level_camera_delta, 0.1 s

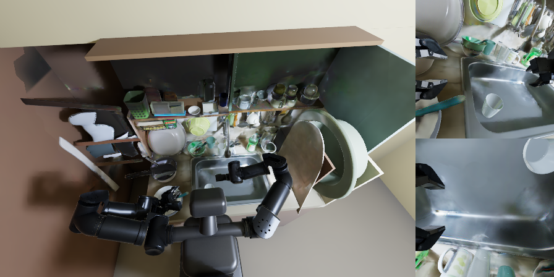R 173 1152 576, 6 83 55, -13 -54 83, 62. L -222 1060 408, 41 50 76, 18 77 -61, 35. Camera 1343, -1 78 63, 100 1 0

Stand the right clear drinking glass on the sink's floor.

R500500500500500500501 L474498499500499505499
